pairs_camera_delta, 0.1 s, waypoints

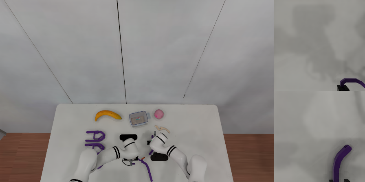R 106 339 1317, -2 27 96, -100 2 -3, 26. L -37 426 1241, -2 50 87, 100 0 2, 6. Camera 1351, 1 -50 -87

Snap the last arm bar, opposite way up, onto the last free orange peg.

R: position x=+1 y=+14 z=+12 rotation rx=+0.1 ry=-0.2 rz=+0.2 grip=-1 | L: position x=+0 y=+0 z=+0 rotation rx=+0.0 ry=+0.4 rz=-0.5 grip=-6
